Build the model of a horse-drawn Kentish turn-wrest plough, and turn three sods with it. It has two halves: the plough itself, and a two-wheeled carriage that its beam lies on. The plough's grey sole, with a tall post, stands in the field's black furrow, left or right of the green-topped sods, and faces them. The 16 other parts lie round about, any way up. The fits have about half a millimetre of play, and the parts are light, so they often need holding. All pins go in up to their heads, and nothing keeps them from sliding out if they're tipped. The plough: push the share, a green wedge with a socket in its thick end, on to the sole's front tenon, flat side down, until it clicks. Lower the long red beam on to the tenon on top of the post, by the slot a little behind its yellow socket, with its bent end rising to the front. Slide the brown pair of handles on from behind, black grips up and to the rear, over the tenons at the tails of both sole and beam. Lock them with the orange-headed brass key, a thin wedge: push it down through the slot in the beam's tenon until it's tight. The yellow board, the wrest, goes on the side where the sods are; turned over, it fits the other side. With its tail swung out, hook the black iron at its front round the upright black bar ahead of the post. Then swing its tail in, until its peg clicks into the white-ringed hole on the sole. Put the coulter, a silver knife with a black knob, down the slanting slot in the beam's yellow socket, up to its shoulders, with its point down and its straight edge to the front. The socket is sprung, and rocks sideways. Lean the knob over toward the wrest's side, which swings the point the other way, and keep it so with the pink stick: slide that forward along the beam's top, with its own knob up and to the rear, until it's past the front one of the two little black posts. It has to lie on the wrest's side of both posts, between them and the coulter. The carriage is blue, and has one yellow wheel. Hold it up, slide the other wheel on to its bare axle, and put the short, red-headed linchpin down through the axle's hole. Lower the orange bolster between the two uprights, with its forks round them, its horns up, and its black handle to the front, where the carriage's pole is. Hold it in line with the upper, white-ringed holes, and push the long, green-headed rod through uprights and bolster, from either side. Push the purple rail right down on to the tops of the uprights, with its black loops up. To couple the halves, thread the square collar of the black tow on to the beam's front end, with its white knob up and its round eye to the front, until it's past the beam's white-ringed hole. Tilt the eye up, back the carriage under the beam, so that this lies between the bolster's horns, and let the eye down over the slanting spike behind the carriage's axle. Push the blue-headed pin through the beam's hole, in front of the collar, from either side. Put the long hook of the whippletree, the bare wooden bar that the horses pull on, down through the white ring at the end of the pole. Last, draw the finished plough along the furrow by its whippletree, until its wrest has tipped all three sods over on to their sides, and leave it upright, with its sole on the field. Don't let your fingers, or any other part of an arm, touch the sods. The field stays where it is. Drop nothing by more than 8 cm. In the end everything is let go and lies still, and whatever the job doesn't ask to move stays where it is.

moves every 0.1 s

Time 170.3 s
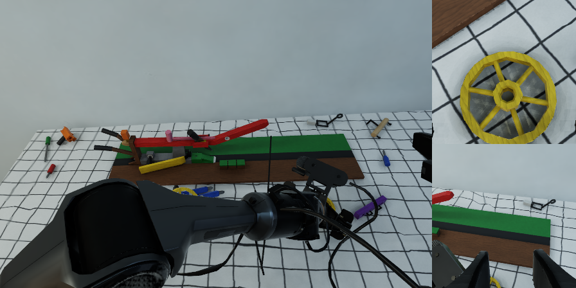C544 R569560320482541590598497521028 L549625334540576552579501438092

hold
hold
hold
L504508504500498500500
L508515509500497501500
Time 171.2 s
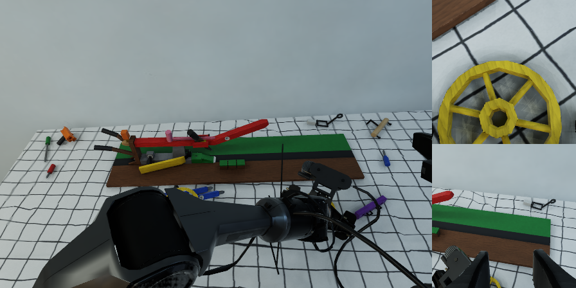C544 R569560320482541590598497521028 L553632337538576553580502440092

L498501505
L497500504
L497500504
L497500504
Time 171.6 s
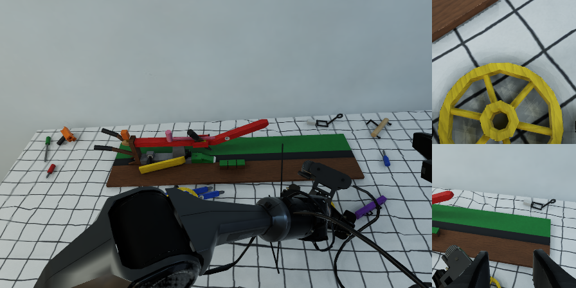C544 R569560320482541590598497521029 L553632338538576553580502440092

L498500503
hold
L500500500500500499475
L500500500500500499475
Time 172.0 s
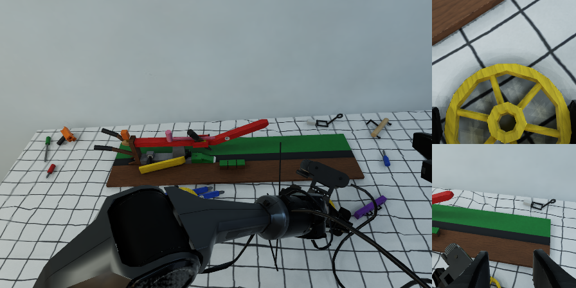C544 R569560320482541590598497521029 L552632338537576553580502441078

L500500499500500499487
L500500499500500499492
L500500499500500500492
L500500499501501500492
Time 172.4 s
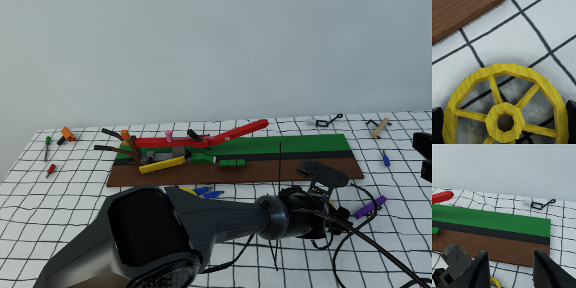C544 R569560320482541590598497521029 L552632338538576553581501441075

hold
hold
hold
hold
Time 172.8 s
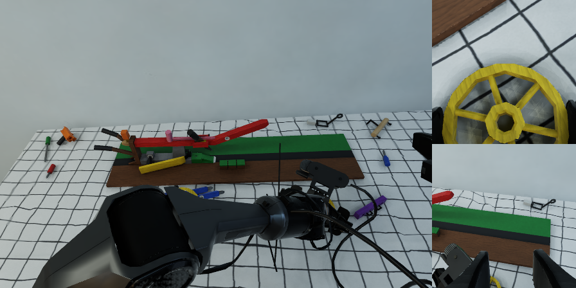C544 R569560320482541590598497521029 L552632338538576553580502440075

L500487500
L500474501
L494454512502497497490
L490436523504494493490
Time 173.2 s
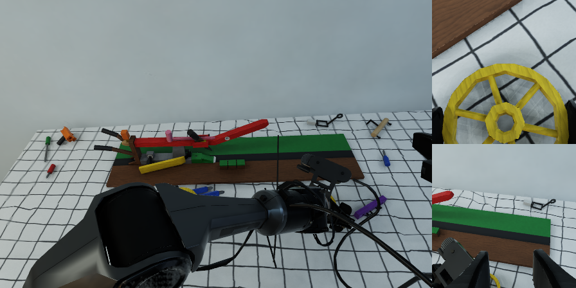C544 R569560320482541590598497521029 L551626339538575553580501440075

L483425533507492490490
L477422538508491488490
R494501515503496493500 L468429542508489489490
R487501530505493487500 L461436544507488491490
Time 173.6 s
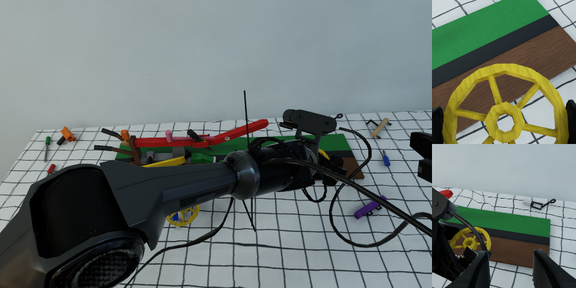C544 R568561322482542589597495522029 L544603351541566563586496449075

R474504547510486479500 L452452548505487494490
R463504557513481474500 L445464552504485496490
R452507557516477472500 L439476552502484498490
R444510552517474473500 L436483551501484499490
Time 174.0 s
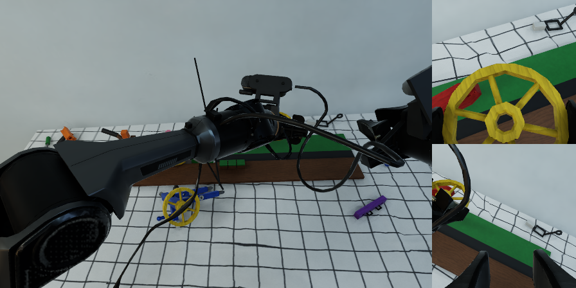C544 R557569340476541588586466539029 L526594368532562571593494464075

R437516543517473476500 L433486548501484499490
R433519535517472478500 L431486546501483499490
R431523524516470482500 L429486541501483499490
R430527516515469484500 L427485538501483499490
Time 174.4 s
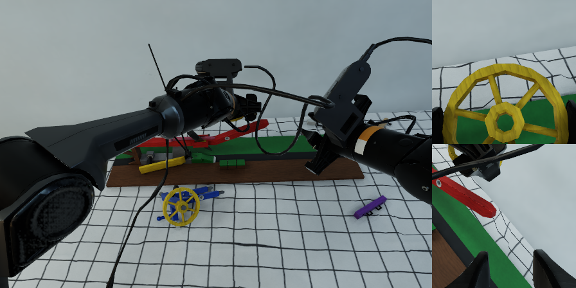C544 R536581351458538582557441557029 L503593383517563576598494482075

R430531506513469488500 L426485534501484499490
R430534499512468490500 L425485531501484499490
R432536489511468492500 L424484527501484499490
R433537483510468493500 L423484524501484499490
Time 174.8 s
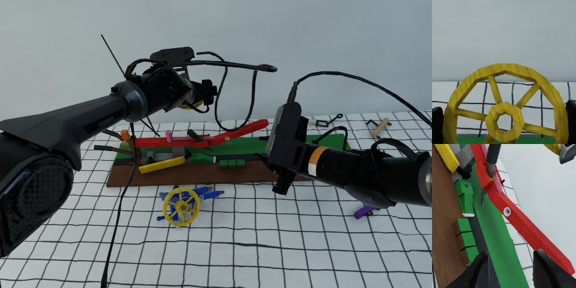C544 R516597351437539567527430566029 L477591393503563578600494501075

R438537475509469496500 L422484519502484499490
R442536471508470498500 L421484516502484499490
R451531469507473500500 L421484511502484499490
R458526470506476501500 L421485508501484500490
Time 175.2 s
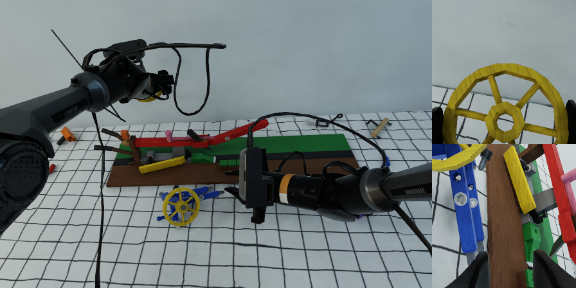C544 R501611343422539549505426567029 L454589398490562578598494517075

R468517474505481502500 L421484504501484500490
R474511478504485502500 L420484501501484500490
R483502486503490502500 L420487497501484499490
R488495493503494503500 L420490493501485499490
